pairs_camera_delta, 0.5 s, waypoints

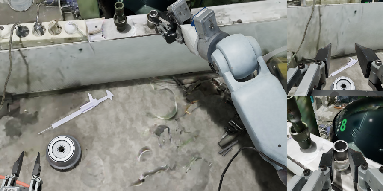R 30 -212 1032, -57 -44 70, 76 -61 23, 21. L -270 146 920, 8 -84 54, 100 7 -3, 36. Camera 1201, 0 -36 -93

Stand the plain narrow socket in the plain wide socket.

R: position x=+0 y=+1 z=+0 rotation rx=+0.1 ry=-0.3 rz=+0.0 grip=+14 | L: position x=+0 y=+0 z=+0 rotation rx=+0.1 ry=+0.0 rz=+0.0 grip=+1
